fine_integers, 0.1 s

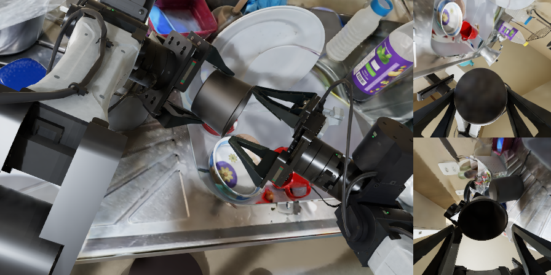R 290 -150 201, 73 65 -22, -25 -5 -97, 98. L 336 -102 190, -15 -92 -36, 54 -38 75, 77. Camera 2 203 695, 42 -45 -79, -21 -89 40
28986,-14977,20068,-16136,8491,-5064,9763,33554,-10197,19049,19199,4596,-5282,7711

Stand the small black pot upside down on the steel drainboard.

27454,-18718,17484,-17744,10563,-5955,9415,33513,-9339,18655,19657,4376,-4915,3588
